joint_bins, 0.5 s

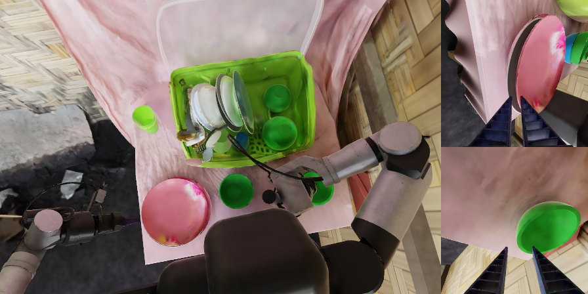R joints -83 -67 100 -143 -71 87 -28, 155 -277 85, -6 -33 -94, 63 -75 22, 40. L joints 1 91 -29 -100 137 56 113, 211 292 78, 1 -69 -72, -1 -72 69, 15. Camera 150 17 1076, 24 -5 -97, -22 -98 0

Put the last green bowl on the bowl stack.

128 128 128 128 128 128 128 100 141 145 139 126 146 133 137 38
